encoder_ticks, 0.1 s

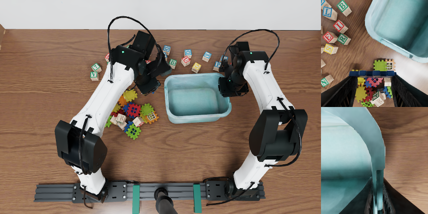R joints 1 112 91 -70 -1 -3, 363 -244 103, -2 1 -100, 6 -100 -1, 13. L joints -25 109 103 -69 10 34, 370 58 184, 17 -26 -95, -86 -52 -1, 50. Camera 20 37 893, 35 -2 -94, -1 -100 2
2063,3323,3084,1246,2034,2012,13,1767,3283,3219,1258,2161,2437,50

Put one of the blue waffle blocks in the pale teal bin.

2063,3323,3084,1246,2034,2012,6,1639,3301,3204,1356,2074,2264,38
